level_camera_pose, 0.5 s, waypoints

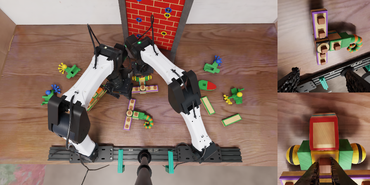R 8 809 385, -1 100 -3, 100 1 6, 13. L -73 722 241, 21 93 -30, 93 -29 -22, 52. Camera 873, -1 94 34, 100 1 0
R502702346499600497600501506013 L482681310521593470593471478052

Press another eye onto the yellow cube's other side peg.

R502703346499600497600501505031 L483686295515599496596485477054
